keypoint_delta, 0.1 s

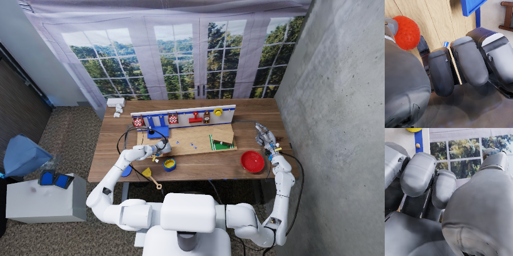R 399 1063 713, -79 -23 56, -30 -66 -69, 58, tips -62 -124 245, -60 -193 245, -21 -128 155, -1 -126 152, 16 -134 143. L -201 1317 679, -33 81 48, 80 -2 59, 26, tips -71 155 216, -71 191 216, -33 154 119, -11 157 116, 4 170 108. Camera 1381, 0 83 55, 100 0 0

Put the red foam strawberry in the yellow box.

R500500500501503503499497497t500500500i500500500r500500500 L499483502479498487522497519t500500500m500500500
